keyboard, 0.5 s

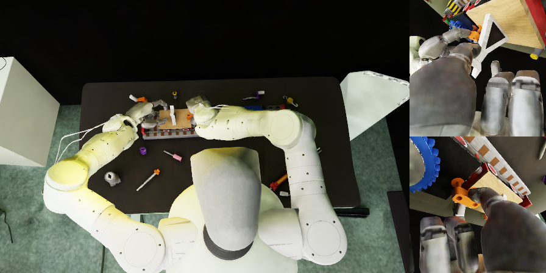R -69 1203 500, -18 98 3, 3 4 -100, 14, tips -28 -86 195, -26 -104 196, -15 -76 99, 4 -80 92, 22 -87 79. L -176 1171 492, 76 65 6, -8 -1 100, 30, tips -35 85 195, -33 122 194, -12 79 97, 5 80 91, 24 86 80. Camera 1301, -1 95 32, 100 1 0

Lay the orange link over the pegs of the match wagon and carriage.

R> f7 x14 L> z2
